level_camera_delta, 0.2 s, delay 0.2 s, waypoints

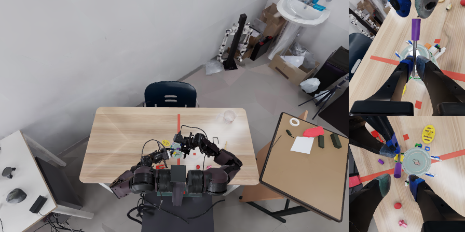R 40 1134 451, -48 86 13, 28 1 96, 25. L -4 1174 452, 79 35 50, 32 46 -83, 4. Camera 1337, 0 86 51, 100 0 0

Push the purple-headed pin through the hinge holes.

R495506499500499500499 L500500500501500500496
